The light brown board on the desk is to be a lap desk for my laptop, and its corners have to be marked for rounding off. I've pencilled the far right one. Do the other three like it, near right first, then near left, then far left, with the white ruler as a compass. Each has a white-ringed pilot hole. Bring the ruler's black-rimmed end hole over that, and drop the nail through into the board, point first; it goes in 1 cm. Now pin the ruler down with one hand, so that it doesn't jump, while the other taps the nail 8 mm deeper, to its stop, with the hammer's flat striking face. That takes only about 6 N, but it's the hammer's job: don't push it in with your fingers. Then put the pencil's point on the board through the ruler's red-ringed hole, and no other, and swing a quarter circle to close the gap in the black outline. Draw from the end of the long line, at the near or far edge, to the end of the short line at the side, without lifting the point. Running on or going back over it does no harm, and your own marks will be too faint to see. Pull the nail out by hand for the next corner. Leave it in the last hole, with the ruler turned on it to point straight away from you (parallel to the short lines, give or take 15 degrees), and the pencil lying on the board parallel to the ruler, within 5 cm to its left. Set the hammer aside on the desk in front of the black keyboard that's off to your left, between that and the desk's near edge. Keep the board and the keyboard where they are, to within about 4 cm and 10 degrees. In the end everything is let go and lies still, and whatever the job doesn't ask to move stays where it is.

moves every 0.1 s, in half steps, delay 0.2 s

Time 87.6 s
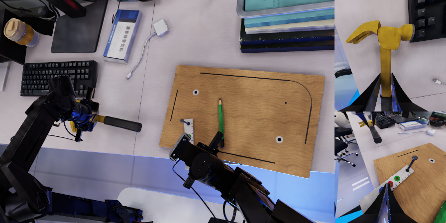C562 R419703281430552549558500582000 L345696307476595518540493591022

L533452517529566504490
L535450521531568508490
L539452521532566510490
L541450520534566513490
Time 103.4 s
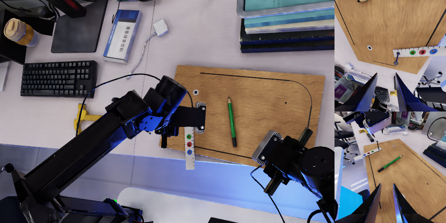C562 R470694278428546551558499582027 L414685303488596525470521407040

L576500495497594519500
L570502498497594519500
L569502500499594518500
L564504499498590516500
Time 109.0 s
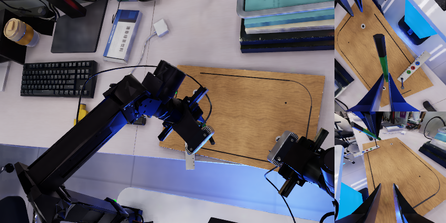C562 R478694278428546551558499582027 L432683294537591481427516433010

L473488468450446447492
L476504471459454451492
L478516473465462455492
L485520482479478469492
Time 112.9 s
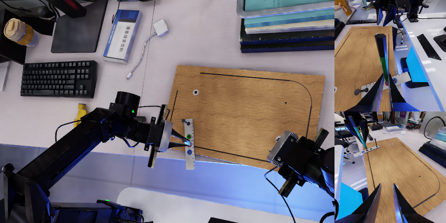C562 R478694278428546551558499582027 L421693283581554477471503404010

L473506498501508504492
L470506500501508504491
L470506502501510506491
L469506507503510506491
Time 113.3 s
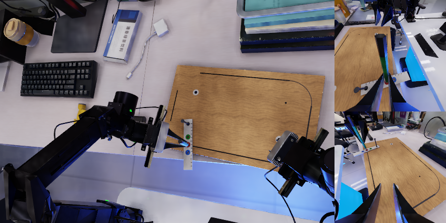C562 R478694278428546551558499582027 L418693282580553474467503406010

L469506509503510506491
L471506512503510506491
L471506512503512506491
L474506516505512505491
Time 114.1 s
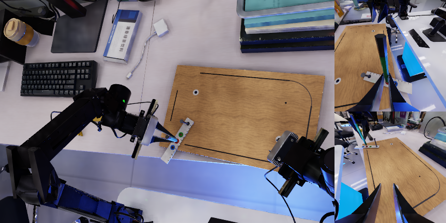C562 R478694278428546551558499582027 L410693287577553465458502409010

L481506523507512505491
L481504525507512503491
L484504527505512503491
L488504528505510503491
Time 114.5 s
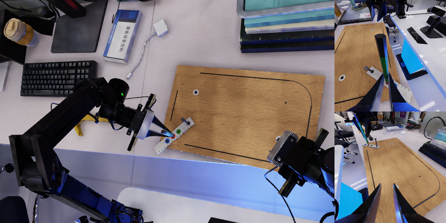C562 R478694278428546551558499582027 L407693291575553461453502412010

L490504528505510503491
L492504529507510503492
L494504531506510501492
L498504531506512501492
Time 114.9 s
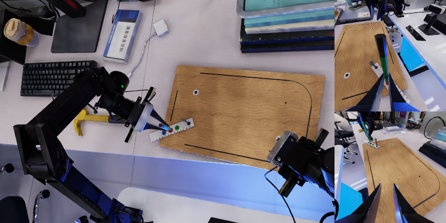C562 R478694278428546551558499582027 L406693296572554457448501415010

L500504530506512501492
L502504530506510501492
L506504527506510501492
L508504525506506501492
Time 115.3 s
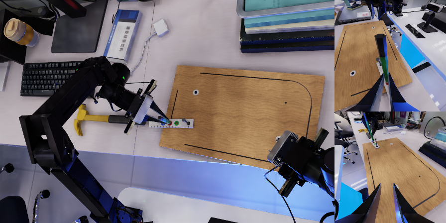C562 R478694278428546551558499582027 L406693301570554453444501417010

L507504523506504501492
L505504518506502501492
L502504512
L501504508
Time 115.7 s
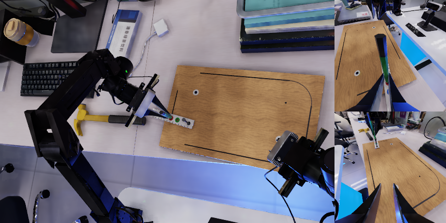C562 R478694278428546551558499582027 L407693304569554451442501419010

L501504508
L501504508
L501504508
L501504508
L501504506
L499504504
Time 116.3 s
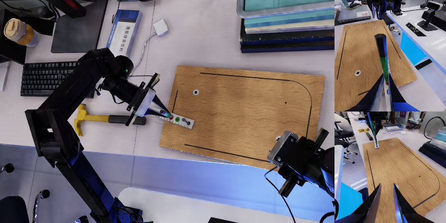C562 R478694278428546551558499582027 L407693304568555452442501419010

L499504504
L499504504
L501500504
L502498502
L504490501
L508482499
L512464496504506501492
L517446491504508501492
L527442488516524510492
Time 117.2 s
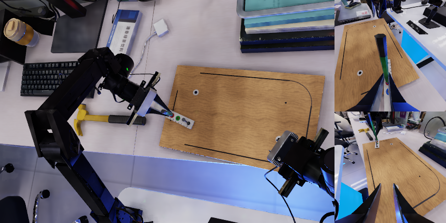C562 R478694278428546551558499582027 L408692306566558453440505420010

L531450489529540516492
L537468493540554522492
L538480494546558526491
L544494500552558525491
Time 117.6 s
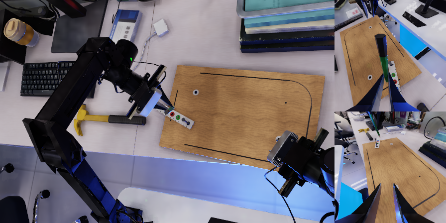C562 R478694278428546551558499582027 L414685308549574453422513439010

L549500505556558524491
L552508511560556522491
L554512512562556521491
L555522514566552521491
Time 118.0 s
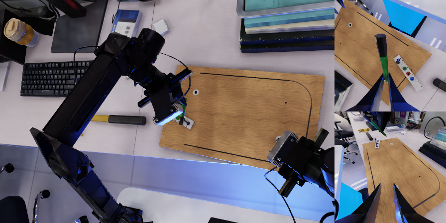C562 R478694278428546551558499582027 L426685311520594473403514479010

L555528516569550518491
L549538519565544515491
L548544523562538511491
L535548517541524506491
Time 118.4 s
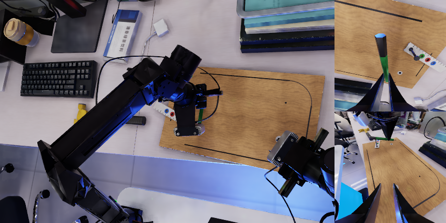C562 R478694278428546551558499582027 L438691313504599511401502516010

L526544514525514502491
L509528509510506501491
L500518498
L497504494
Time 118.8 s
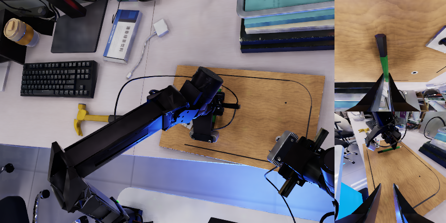C562 R478694278428546551558499582027 L444699315504595530404496527010

L497502494
L495502493
L495502493
L495500491
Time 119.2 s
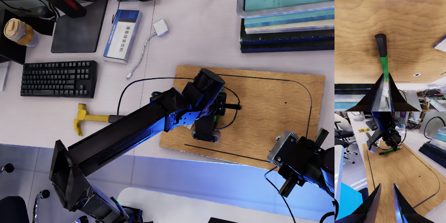C562 R478694278428546551558499582027 L444699315505595531404496527010

L495500491
L495500493
L497500494
hold
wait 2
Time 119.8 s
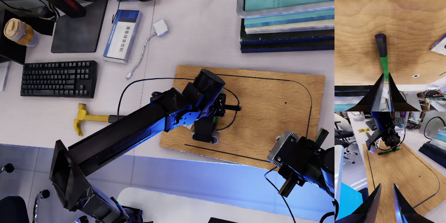C562 R478694278428546551558499582027 L443700315504595530404495528010

L500498498500500500519
L500498500500500500519
L500494500500500500515
L500488502
L490466503500490498500
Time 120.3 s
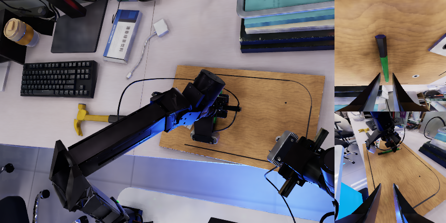C562 R478694278428546551558499582027 L443700314503596529404495528028

L480448503498482498500
R486502504 L444446504495456497500
R473502506498502498500 L413456503493436497500
R438502519497506496500 L385470505492424499500
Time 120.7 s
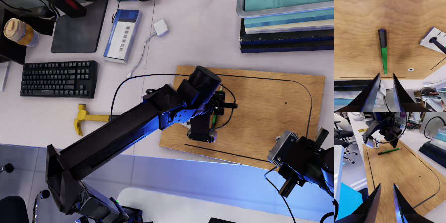C562 R477694277427547551557499582027 L440692314502596529402497518028

R412502531497510496500 L371480505492420499500
R394502538497510496500 L365488504494422499500
R389500543497512496500 L365490504496426499500
R387502543497512496500 L367492503496426499500
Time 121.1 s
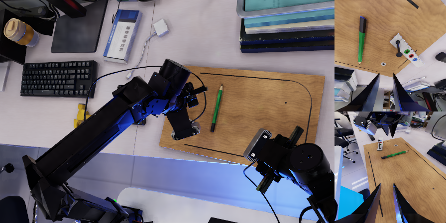C562 R461695281429550550557500582027 L416686315491597522404498471028

R387506543496512499500 L367496503496424499500
R391510544495512497500 L377498502496422501500
R393514544495510495500 L387500500498420500500
R407514544495510495500 L419500500498438502500
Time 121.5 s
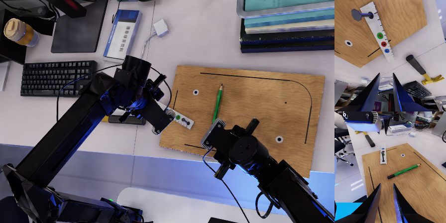C562 R437695289432552551560500580027 L390685316483598513428497430028

R422516544495508495500 L445500500500454502500
R449516536497508496500 L476504500500476500500
R470514527498506498500 L488504500500488502500
R485510518 L496504503
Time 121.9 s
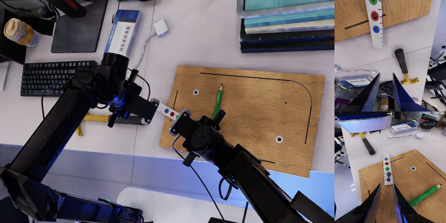C562 R421698296434555552562500579027 L379685315480598508452497412028

R492504513 L496502503
R497502508 L498502500
R501502506
R503502504
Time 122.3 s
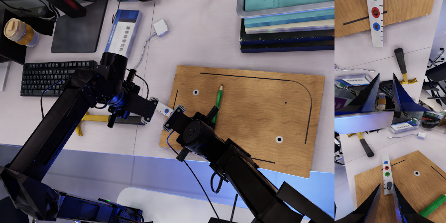C562 R418699298435555552562501578027 L379685315479598508454497411028

R503500504
R503500504
hold
hold
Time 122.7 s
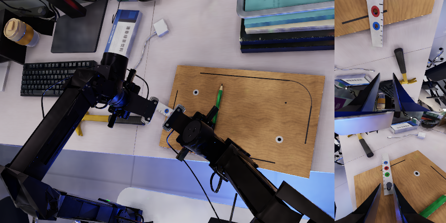C562 R418699298435555552563501578027 L378685315479597507454497411028

hold
hold
R500500500500500500473 L500500502500500500518
R500500500500500500473 L500500502500500500518
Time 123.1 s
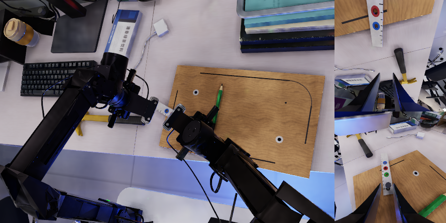C562 R418699299435555553564500577027 L378685315479597507454497411028

R500500500500500500486 L500500500500500500510
hold
hold
R500498500
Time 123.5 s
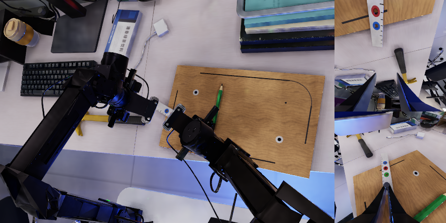C562 R418699299435555553564500577004 L379685315479597507454496411046

R500490500
R500484500
R502474500
R502466500
R502462500
R500462500
